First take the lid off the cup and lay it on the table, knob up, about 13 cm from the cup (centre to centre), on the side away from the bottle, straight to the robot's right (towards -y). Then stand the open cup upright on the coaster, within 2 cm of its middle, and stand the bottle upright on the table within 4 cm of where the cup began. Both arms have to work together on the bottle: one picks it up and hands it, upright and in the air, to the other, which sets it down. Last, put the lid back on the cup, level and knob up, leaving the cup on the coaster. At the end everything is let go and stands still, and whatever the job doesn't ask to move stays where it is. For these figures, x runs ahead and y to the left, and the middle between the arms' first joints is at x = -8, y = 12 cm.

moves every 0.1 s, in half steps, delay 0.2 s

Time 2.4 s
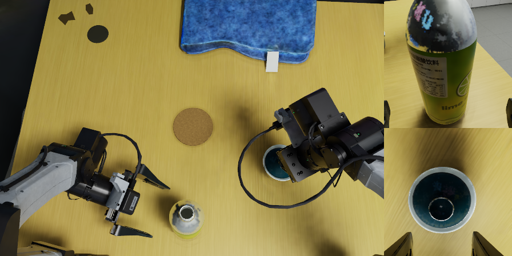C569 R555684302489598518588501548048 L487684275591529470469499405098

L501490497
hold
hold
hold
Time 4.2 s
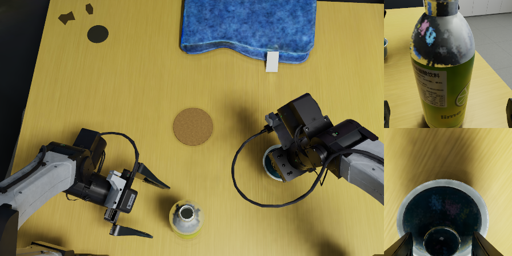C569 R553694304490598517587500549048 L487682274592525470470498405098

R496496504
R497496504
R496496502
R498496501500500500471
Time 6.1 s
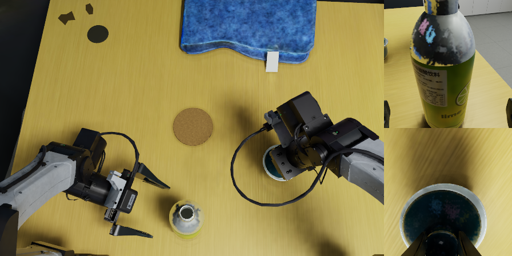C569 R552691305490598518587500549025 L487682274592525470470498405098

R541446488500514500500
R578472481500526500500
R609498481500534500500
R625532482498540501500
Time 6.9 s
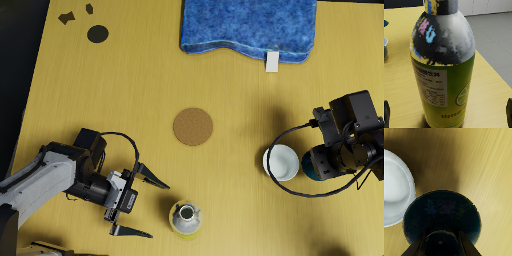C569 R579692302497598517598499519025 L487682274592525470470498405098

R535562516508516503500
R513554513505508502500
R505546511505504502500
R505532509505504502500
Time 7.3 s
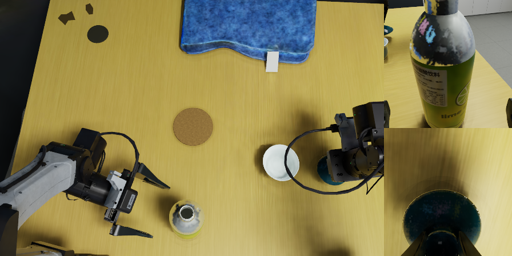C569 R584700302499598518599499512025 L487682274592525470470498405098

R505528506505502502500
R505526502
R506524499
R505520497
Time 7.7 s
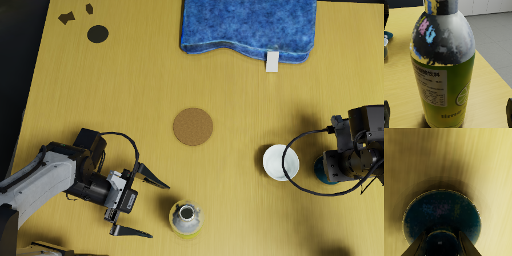C569 R584703304498598520599499512025 L487682274592525470470498405098

R505516497
R506514495
R505512493
R506512490
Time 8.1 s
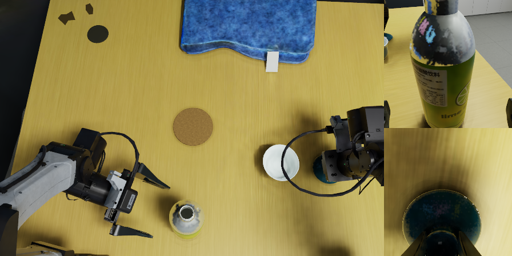C569 R584704305498598522599499512025 L487682274592525470470498405098

R506512490
R504510491
R501506497
R501504497
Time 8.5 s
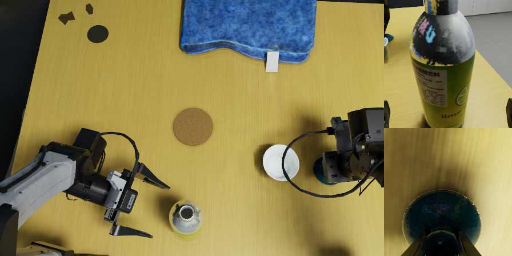C569 R585705304498598521599500511025 L487682274592525470470498405098

R501504497
R501504497
R501502497500500500525
R500498496500500500525
R499482498500500500540
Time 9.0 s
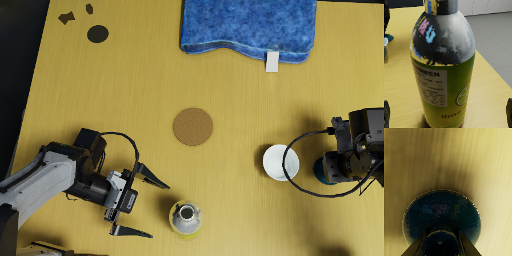C569 R585705304498598521599500511034 L487682274592525470470498405098

R499464503500500500540
R499442503500500500538
R499424507503500501518
R477414507504490500506
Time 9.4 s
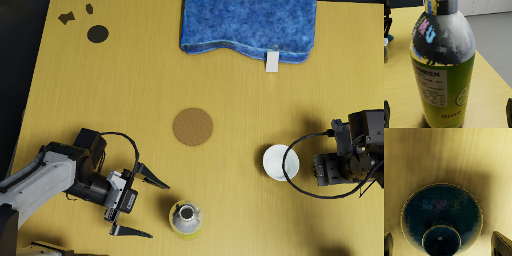C569 R585703303498598520599500511095 L487682274592525470470498405098

R457416499500480500500
R415434491497464499500
R382448488495454498500
R374470485495452498500
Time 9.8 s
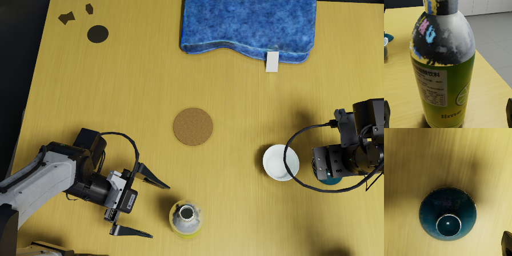C569 R579693305496598522598500519097 L487682274592525470470498405098

R381486491495458498500
R410496494496472497500
R425496498499480498500
R455490505502490499500
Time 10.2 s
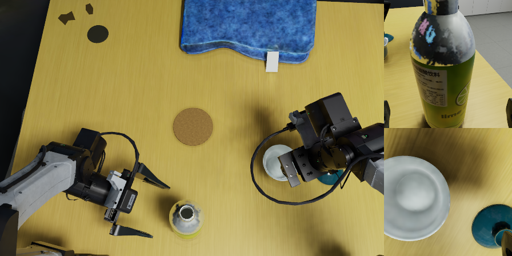C569 R559692303491598517589500545097 L487682274592525470470498405098

R476484510
R488482513
R490482512
R490482512
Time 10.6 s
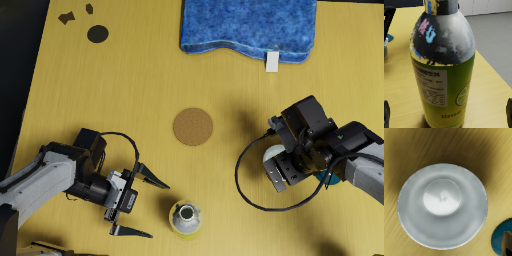C569 R555693301491598515587500550097 L487682274592525470470498405098

R490482512
R493486508
R498494501
hold
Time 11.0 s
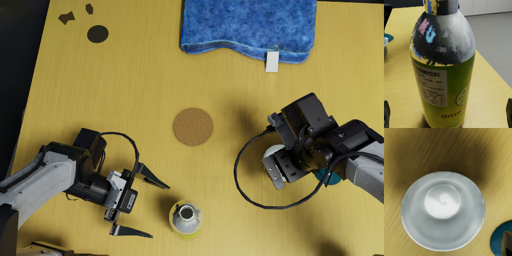C569 R553690303489598517587501549097 L487682274592525470470498405098

hold
hold
hold
hold
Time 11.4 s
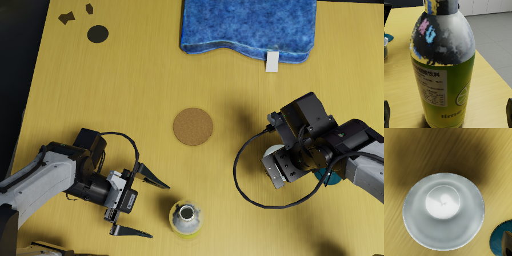C569 R554690303490598517587500549097 L487682274592525470470498405098

hold
R498520505 L521496519500494500500
R496538509 L543494536499490498500
R495554512 L556492527501490497500
R496564509 L561490519501492497500
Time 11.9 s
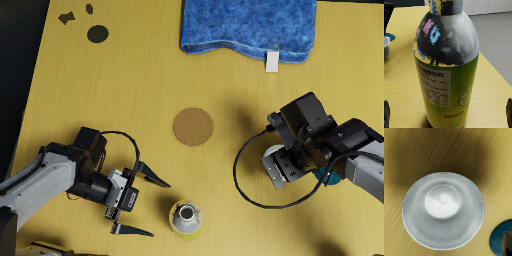C569 R553692304491598517587500549097 L489682276592526472471499404098

R496556506 L554494509501492497500
R496542509 L547496508503494496500
R496524509 L538502505503494496500
R497516504 L535504503504496498500
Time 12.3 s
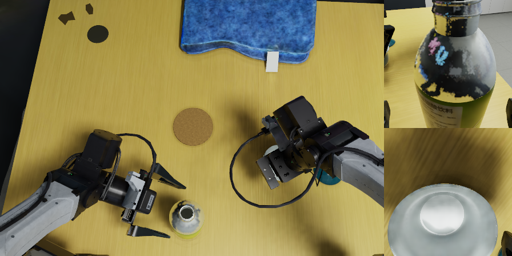C569 R553700305491598516587500549097 L497682274592525471471497404098

R502514499 L531506500
R504514494 L526510498
R505514493 L516514496500498500500
R505514493 L511514495
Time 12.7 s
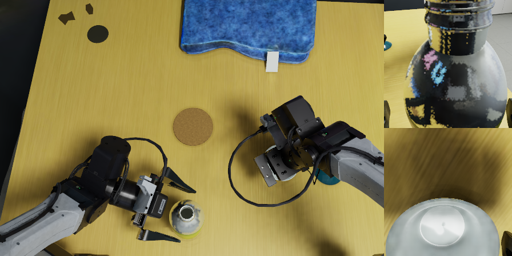C569 R552700306490598518587500549097 L501683272592525471470497405098

R504510494 L508510498
R502504499 L504508500
L504506504
L504504504
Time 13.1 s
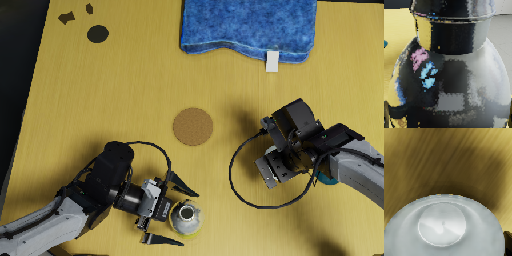C569 R552701305491598517587500549097 L502684271592525470470496405098

L504506503
L504506503
R502500499500502500480 L501506502503500501460
R502500499500502500480 L501504502503500501460
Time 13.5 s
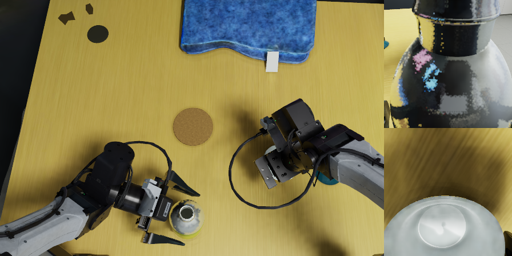C569 R552701305490598517587500549093 L502684271592525471471496404089

R500500500500500500489 L501500502503500501479
R499500498498500501494 L501500502503500501493
R499500498500500500494 L501500502503500501494
R499500498498500501494 L501500502503500501494
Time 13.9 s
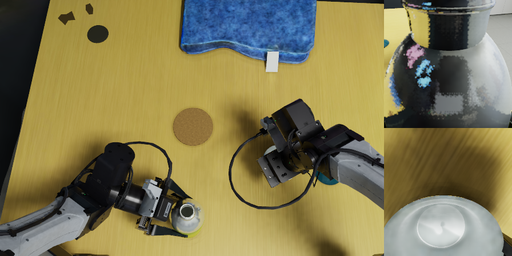C569 R553702305491598517587500549085 L503684271592525471471496404066

R499500498500500500504 L501500502500500500504
hold
hold
hold
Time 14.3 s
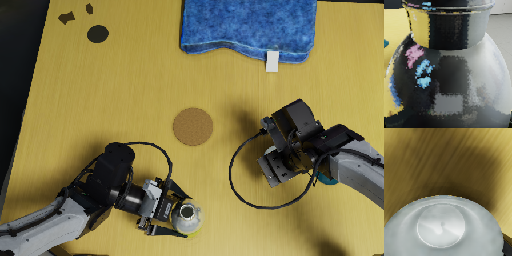C569 R553702305491598517587500549085 L503684271592525471471497404066

R500486500 L497484499494500505500
R500474500 L493466495487502509500
R500458500 L505440520490502507500
R498440501 L518418545497504499500
R471428519504498503500 L525426563502502495500
R447424533504494504500 L524440566503500492500
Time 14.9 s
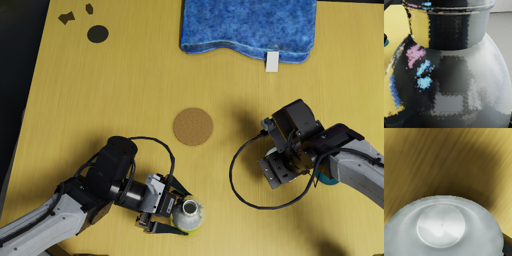C569 R553700304492599514587500549085 L504677275591528470471495405066

R410444548504488504500 L512470537499502494500
R388472554501486502500 L505480513499504494500
R376494556497484499500 L499482498498504492500
R371496561497484499500 L499480498498504492500
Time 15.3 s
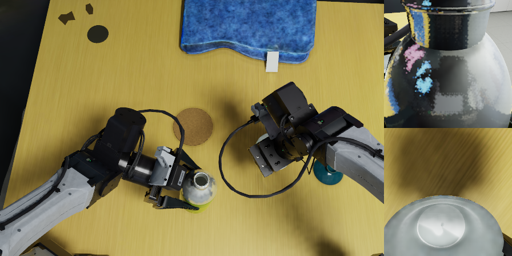C569 R541691311489598517584500554085 L508673283592529473472496404066

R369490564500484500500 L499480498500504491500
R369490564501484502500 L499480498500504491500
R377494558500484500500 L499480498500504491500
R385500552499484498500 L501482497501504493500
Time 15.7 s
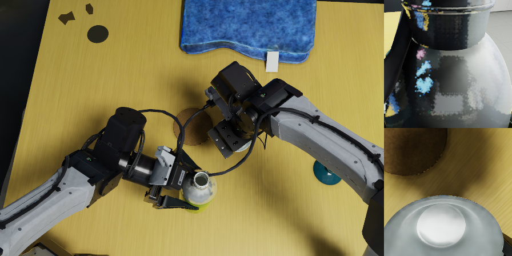C569 R516692324487598516578500563083 L507672283592528472472496404066

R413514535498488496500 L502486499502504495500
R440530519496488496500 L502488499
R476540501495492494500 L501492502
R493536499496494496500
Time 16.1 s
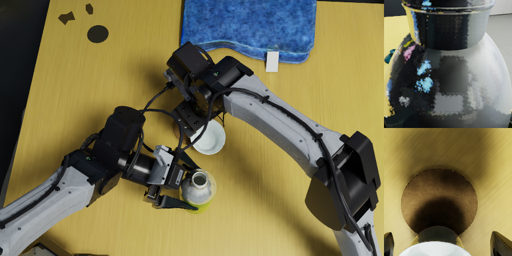C569 R501695331485598516574500567079 L507670283592526470470497405066

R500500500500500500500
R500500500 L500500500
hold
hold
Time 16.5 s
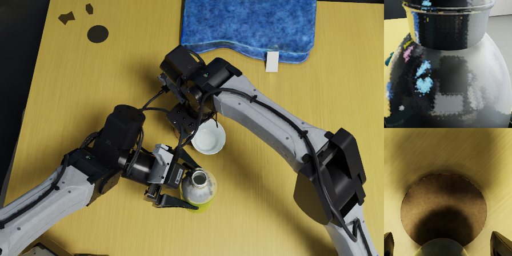C569 R501697330486598514574500568079 L508670283592526470470497405066

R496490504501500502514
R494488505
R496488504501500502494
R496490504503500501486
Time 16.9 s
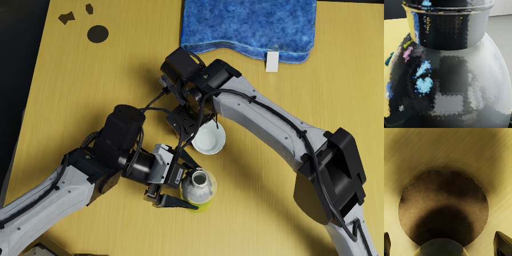C569 R502698330487598514574500568092 L507670283592526470470497405066

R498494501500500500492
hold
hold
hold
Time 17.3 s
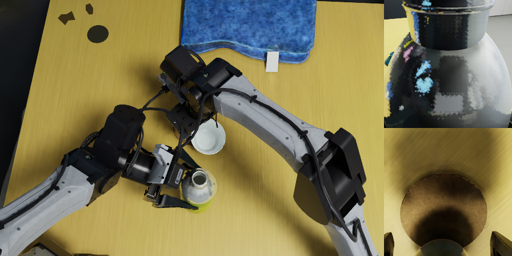C569 R501696331486598515574500568079 L507670283592526470470497405066

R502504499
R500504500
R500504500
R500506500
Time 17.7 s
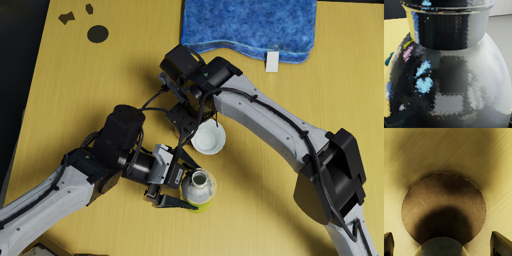C569 R501696331486598514574500568079 L507670283592526470470497405066

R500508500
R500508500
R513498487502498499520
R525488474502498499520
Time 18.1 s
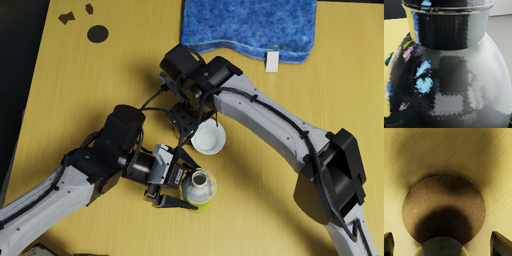C569 R501696331486598515574500568079 L507670283592526470470497405066

R544482451504496498511
R550460443510496502500
R541448452514494506500
R528450468518494509500
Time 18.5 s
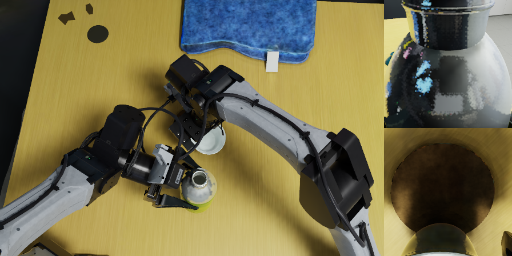C569 R509700322492599509574500568097 L507670283592526471470497405066

R512466487515496508500
R505482497512496505500
R497484504509496504500
R497484504508496503500
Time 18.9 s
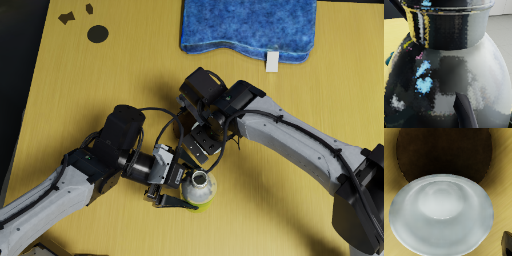C569 R512696318489598513573499568097 L507670283592526471470497405065

R499482503508496503500
R501482502508496503500
R500484500505498502500
R500484500
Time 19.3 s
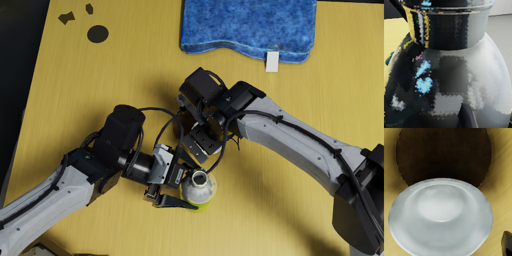C569 R512696318489598515572498569097 L507670283592526471470497405066

R498490501
R500496500
hold
hold
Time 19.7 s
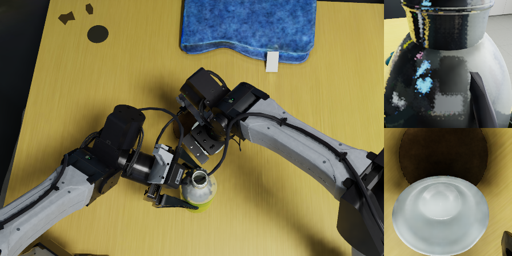C569 R512694318488598516572497569097 L507670283592526471470497405065

R496510504496500502500
R491522509494500501500
R489536510494500501500
R488548513
R489554510494500501500
R493554508493500499500
R495546503493500499500
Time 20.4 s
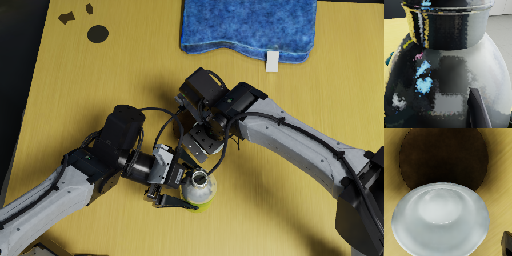C569 R511696320487598517572497570097 L507670283592526471470497405065

R499544498492500497500
R503540496492500497500
R504540496489500496500
R506540495489500496500
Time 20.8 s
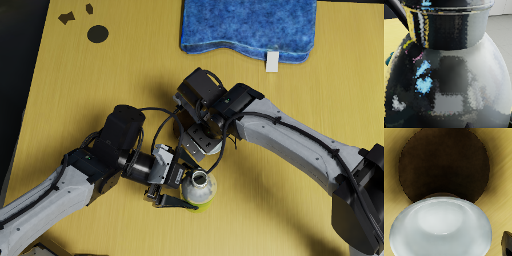C569 R510696321486597519571497570097 L507670283592526471470497405065

R504540494489500496500
R504534494491500496500
R503522496495502498500
R502508499497502499480
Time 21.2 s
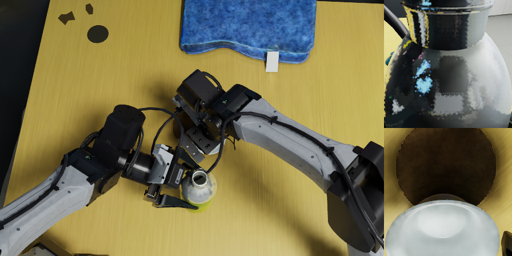C569 R510701320487598515571498570097 L507670283592526471470497405065

R502500499498502501480
R501498502500502500489
R501498502500502500494
R501498502500502500494
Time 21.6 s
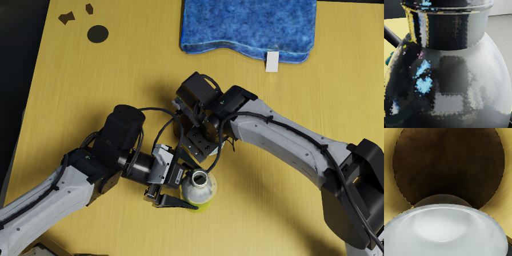C569 R510702320488598514571499570084 L507670283592526471470497405065

R501498502500500500495
R501498502500500500505
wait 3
R501488502
R501480502
R496470506
R490462512499500498500
R475464526492500493500
R467474537487500487500
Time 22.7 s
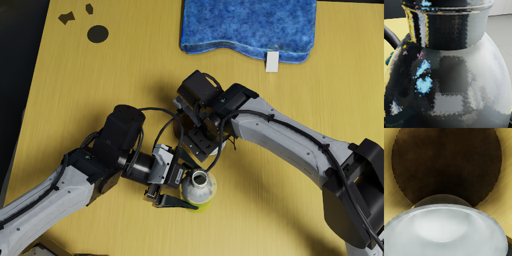C569 R510699320488598513571499570084 L507670283592526471470497405065

R466494540479502481500
R479508529475502477500
R497518508475500477500
R514520488476500479500
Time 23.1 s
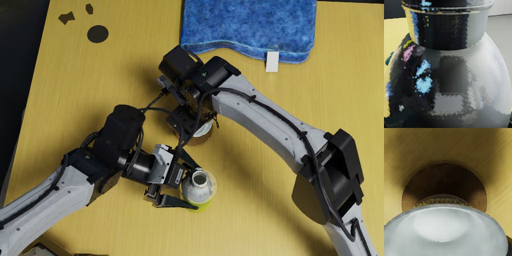C569 R500697332491599510572499570084 L507670283592526471470497405065

R528518468478500480500
R529512465483500484500
R519506475488498490500
R510510484493498495500
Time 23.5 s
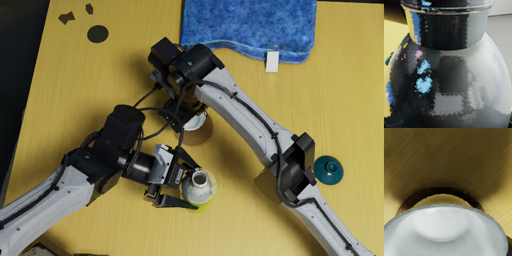C569 R500701333498600504572499569084 L507670283592526471470497405065

R504508489496498496500
R502506490
R503506492
R503506492
R502508490
R502508490
R502506490
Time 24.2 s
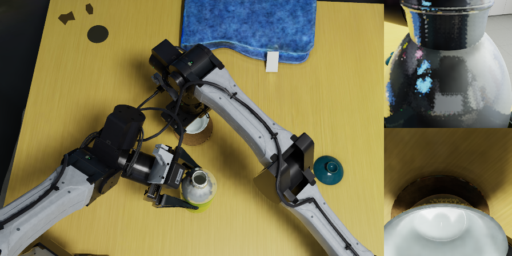C569 R501702332499600502572499569084 L507670283592526471470497405065

R504506491
R505506493
R505506493
R505506493
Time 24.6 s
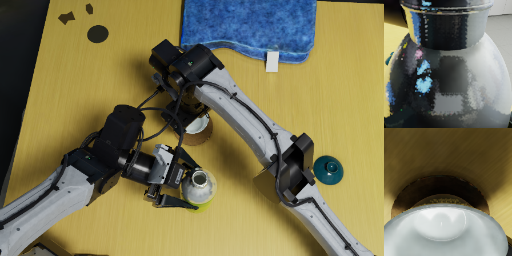C569 R501702332499600502572499569084 L507670283592526471470497405065

R505506493
R506506495
R506506495
R506506495
R505506493
R505506493
R506506495
R506504495
R506502495496500497515
R505500493496500497515
R513480487496500497510
R516446483
R523412475
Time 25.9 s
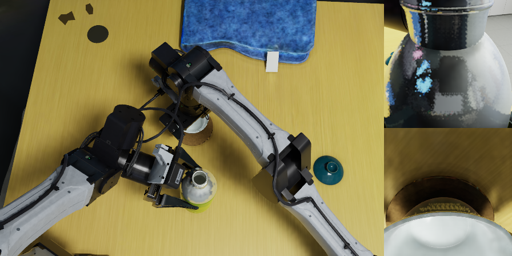C569 R502706330503600498572499570097 L507670283592526471470497405065

R525374474506502508500
R518334482521488523500
R508320489531474534500
R514318484533454544460
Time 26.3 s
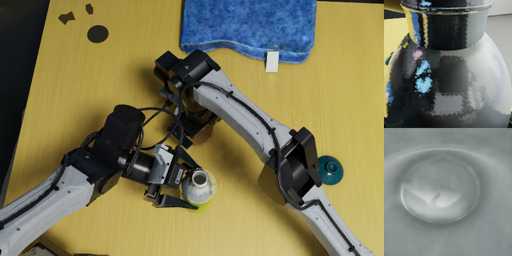C569 R511698322510599491570500572097 L507670283592526471470497405065

R509318491538440553460
R521326485539430559477
R533328481538426562500
R528334461534424563500
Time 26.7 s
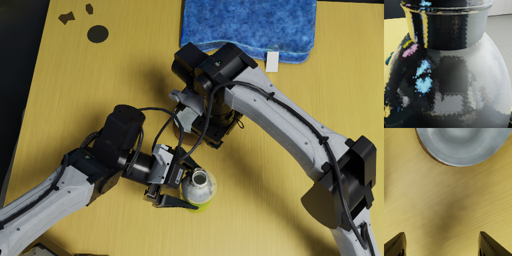C569 R518679314500600496551504586058 L507670283592526471470497405065

R511336447531422565500
R475350423528432564500
R449362403522442561500
R427384396519462555500
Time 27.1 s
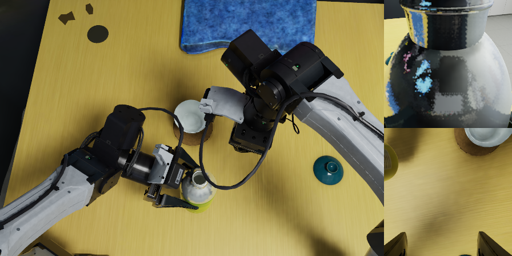C569 R525658305477597498519506598057 L507670283592526471470497405065

R409396396517478552500
R414412418515492548500
R422418448515502546500
R444432481514508540500
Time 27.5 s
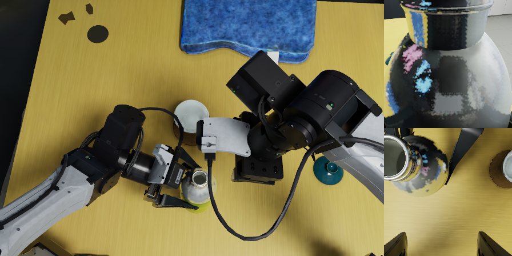C569 R517648286465593493499507600057 L507670283592526471470497405065

R460438500514508536500
R469444509514508533500
R472444507515504530500
R472444507515504530500
